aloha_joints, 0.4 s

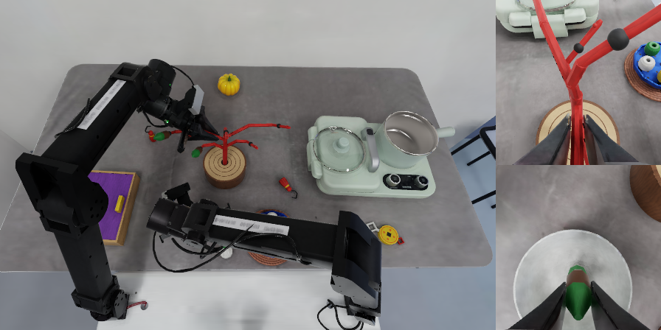R joints 71 115 92 -48 17 44, 197 110 90, 38 16 -91, 42 -91 2, 19. L joints -15 118 111 -72 50 77, 385 66 197, -9 -76 -64, -99 11 0, 8. Camera 0 6 770, 46 -4 -89, -1 -100 4
[-0.269, 2.058, 1.932, -1.249, 0.878, 1.336, 0.09, 1.241, 2.012, 1.604, -0.838, 0.301, 0.763, 0.21]

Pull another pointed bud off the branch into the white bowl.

[-0.276, 2.063, 1.930, -1.253, 0.839, 1.328, 0.00, 1.240, 2.038, 1.565, -0.766, 0.306, 0.769, 0.13]
